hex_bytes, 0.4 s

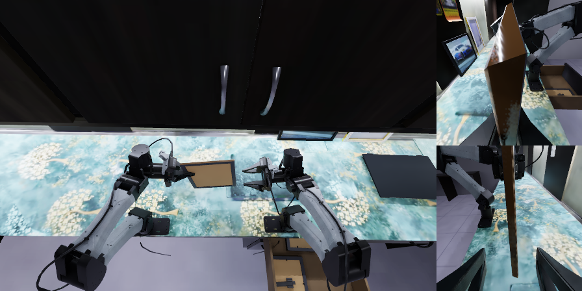R 122 707 299, -99 14 -2, -1 5 100, 55. L -89 661 299, 99 11 2, 2 0 -100, 11. Camera 1112, 1 85 53, 100 -2 0

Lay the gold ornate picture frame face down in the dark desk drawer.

8008008007FE7F88086F07FB7FE7FF800800800FFF
